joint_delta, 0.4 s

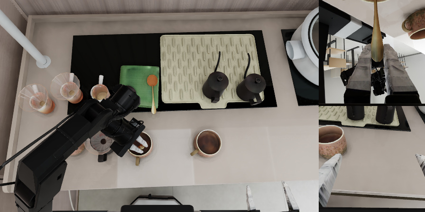R joints 0 2 -2 2 4 -3, 130 -322 136, 98 7 -17, 7 -100 4, 101. L joints -38 117 -107 68 -31 -89, 246 42 140, -27 -49 -83, 79 -61 10, 16. Camera 154 -1 853, 30 -1 -95, 0 -100 1

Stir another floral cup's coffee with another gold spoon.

L441512481529588595484
